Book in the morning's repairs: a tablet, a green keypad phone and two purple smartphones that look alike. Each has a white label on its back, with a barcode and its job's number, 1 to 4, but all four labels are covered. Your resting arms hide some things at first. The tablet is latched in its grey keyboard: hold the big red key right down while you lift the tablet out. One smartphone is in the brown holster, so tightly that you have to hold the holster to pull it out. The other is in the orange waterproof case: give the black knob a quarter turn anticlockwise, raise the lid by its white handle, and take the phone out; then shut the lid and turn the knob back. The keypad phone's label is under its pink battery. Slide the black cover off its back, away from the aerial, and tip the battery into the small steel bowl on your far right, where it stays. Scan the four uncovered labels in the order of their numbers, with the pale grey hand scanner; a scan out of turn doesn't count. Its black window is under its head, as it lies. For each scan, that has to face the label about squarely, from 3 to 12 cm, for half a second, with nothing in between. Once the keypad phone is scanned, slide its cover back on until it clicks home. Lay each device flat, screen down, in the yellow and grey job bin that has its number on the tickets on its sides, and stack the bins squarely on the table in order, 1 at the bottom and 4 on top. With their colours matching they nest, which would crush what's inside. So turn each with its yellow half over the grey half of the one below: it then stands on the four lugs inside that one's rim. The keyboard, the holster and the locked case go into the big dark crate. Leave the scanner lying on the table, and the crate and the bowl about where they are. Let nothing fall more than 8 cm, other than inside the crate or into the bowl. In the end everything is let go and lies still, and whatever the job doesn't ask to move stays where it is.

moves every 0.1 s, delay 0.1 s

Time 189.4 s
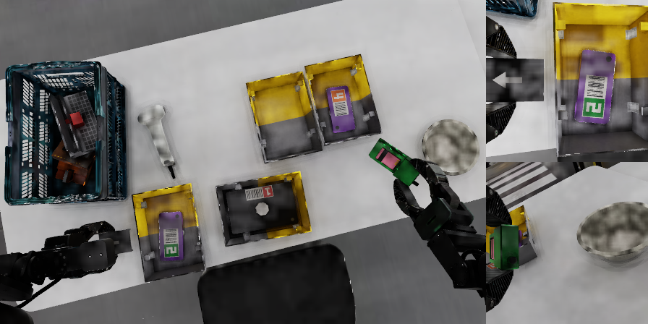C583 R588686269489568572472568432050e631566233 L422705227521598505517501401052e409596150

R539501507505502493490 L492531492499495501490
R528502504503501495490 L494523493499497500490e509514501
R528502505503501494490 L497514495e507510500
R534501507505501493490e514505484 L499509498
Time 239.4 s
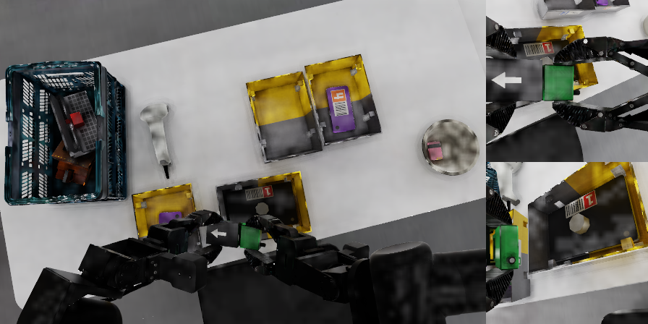C583 R501685232442580517495517402050e614607224 L486687235559580512495518402052e422613147

hold
hold
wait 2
L503499500
L505499500
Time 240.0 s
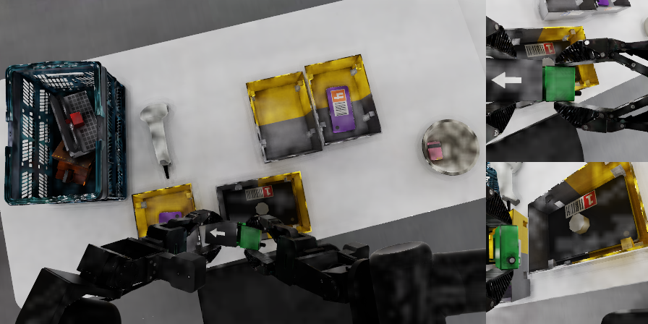C583 R501685232442580517496517402050e614607224 L486687235558580512496518402052e422613147

L506498500
L507499499
L507499499
L508499498
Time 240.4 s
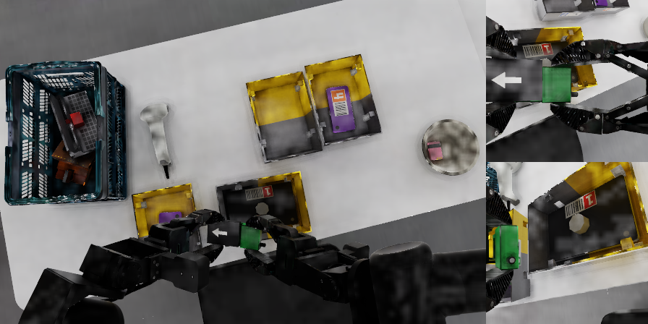C583 R501685232442580517496517402050e614607224 L487686235558580512496518402052e422614147

L507499498
L507499498
L507499498
L507499498
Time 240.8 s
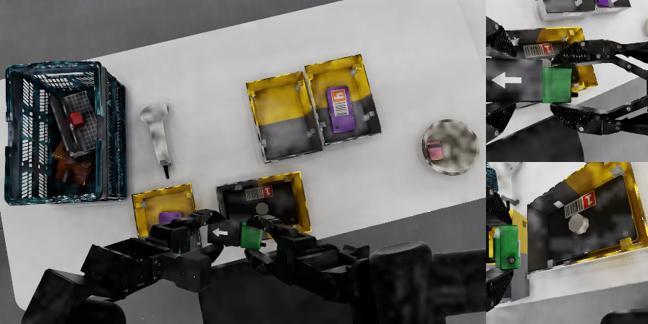C583 R502686232442580517496517402050e614607224 L487686235557581513496518402052e422614147

L507499498
L506498499
L506498499
L506498499
L502498499
L497498499
L490499499
L482503500
L476506501
